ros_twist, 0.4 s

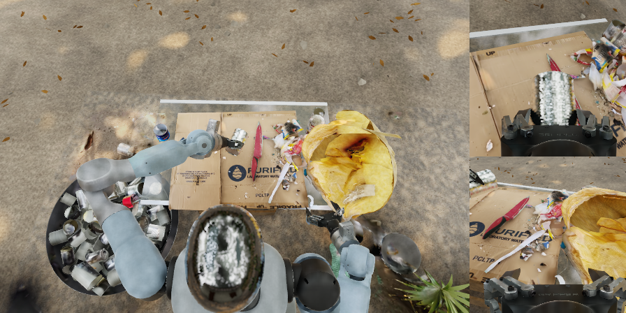R 298 -335 588, 79 19 -59, 25 -97 2, 104. L 584 1 582, 44 -43 -79, -43 -87 24, 72. Camera -26 -28 1692, 43 3 -90, 2 -100 -2

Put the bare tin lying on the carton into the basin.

right_twist: {linear: {x: 0.000, y: 0.000, z: 0.000}, angular: {x: 0.00, y: 0.00, z: 0.00}}
right_gripper: {position: 0.104}
left_twist: {linear: {x: 0.001, y: 0.059, z: -0.010}, angular: {x: 0.02, y: 0.00, z: 0.08}}
left_gripper: {position: 0.031}
